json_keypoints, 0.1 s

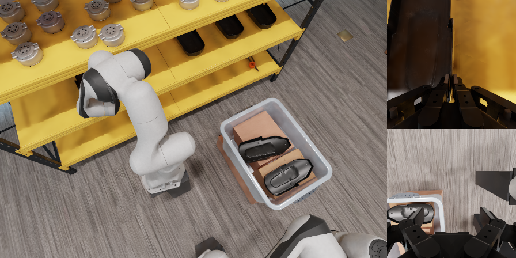R 330 -258 303, 0 -2 -100, -100 0 0, 85. L -146 830 64, -12 59 -80, 99 3 -13, 5. Camera 4 -4 1167, 16 33 -93, 90 -44 0
{"right": {"points": [329.7, -255.4, 422.8, 382.4, -257.8, 302.9, 277.4, -257.8, 302.7]}, "left": {"points": [-131.4, 759.6, 159.8, -133.2, 830.2, 62.1, -157.9, 829.5, 65.2]}}

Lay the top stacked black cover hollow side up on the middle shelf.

{"left": {"points": [-137.9, 761.8, 152.9, -141.1, 832.6, 55.5, -161.4, 832.1, 58.0]}}
